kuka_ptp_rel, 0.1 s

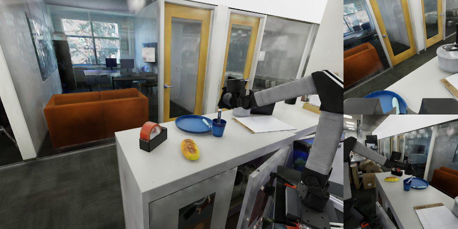R joints -19 94 64 17 40 22, 425 -247 160, 51 -85 -17, -85 -46 -23, 14. Camera 197 624 434, 49 -79 -37, -85 -53 2

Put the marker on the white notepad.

PTP_REL {A1 -2.05, A2 0.18, A3 3.47, A4 -5.87, A5 -2.45, A6 0.31}
GRIP(0.0)
